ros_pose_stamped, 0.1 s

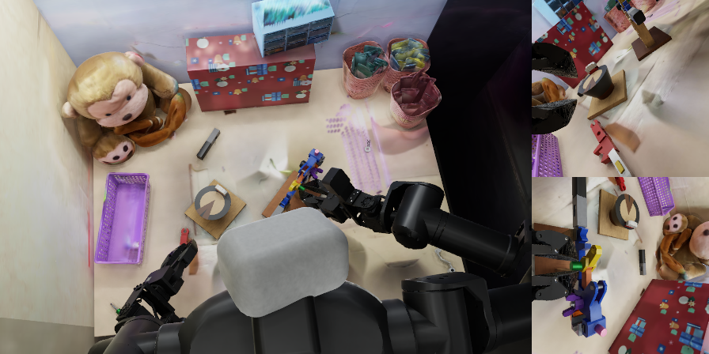R 380 -107 152, 53 52 -67, 73 -69 5, 14. L 272 213 126, 75 -36 -55, -8 78 -62, 31. Camera 6 15 1266, 35 -2 -93, -10 -99 -2
right_pose: {position: {x: 0.3803, y: -0.1073, z: 0.1518}, orientation: {x: -0.835, y: -0.370, z: -0.381, w: 0.142}}
right_gripper: {position: 0.0135}
left_pose: {position: {x: 0.2716, y: 0.2133, z: 0.1257}, orientation: {x: -0.172, y: 0.865, z: -0.282, w: 0.379}}
left_gripper: {position: 0.0314}

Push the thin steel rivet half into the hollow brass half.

right_pose: {position: {x: 0.3804, y: -0.1072, z: 0.1518}, orientation: {x: -0.835, y: -0.370, z: -0.381, w: 0.142}}
right_gripper: {position: 0.0000}
left_pose: {position: {x: 0.2550, y: 0.2337, z: 0.1136}, orientation: {x: -0.189, y: 0.870, z: -0.263, w: 0.372}}
left_gripper: {position: 0.0323}
